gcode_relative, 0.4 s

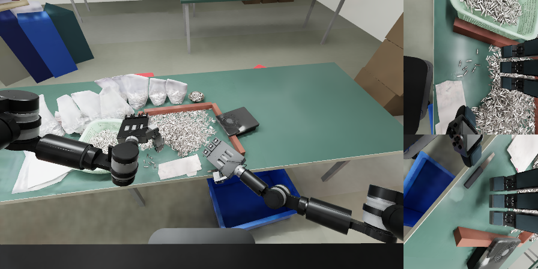R 486 -76 27, 19 -25 -95, -98 -9 -17, 41, tips -112 -64 132, -109 -112 129, -85 -130 126, -62 -150 123. L 538 209 135, -19 -13 -97, 66 71 -23, 81, tips -111 53 139, -134 143 137, -109 165 137, -84 183 130. Base. Camera 43 0 808, 63 0 -77, 0 -100 0

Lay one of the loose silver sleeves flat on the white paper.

T1 G91 G1 X-2.6 Y-1.6 Z-1.9 A-1.2 B-0.5 C2.3 S40.8
T2 G91 G1 X0.0 Y0.0 Z0.0 A0.0 B0.0 C0.0 S80.5
